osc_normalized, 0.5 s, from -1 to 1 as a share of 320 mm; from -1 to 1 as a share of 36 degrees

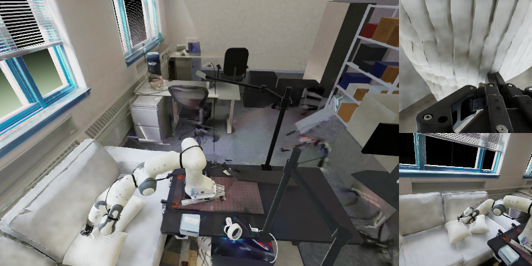R 742 256 116, 47 16 -87, 43 82 38, 0. Camera -103 888 1506, 6 -81 -59, -100 -7 0

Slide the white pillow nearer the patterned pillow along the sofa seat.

[0.020, -0.009, 0.019, 0.000, 0.000, 0.000, 1.00]
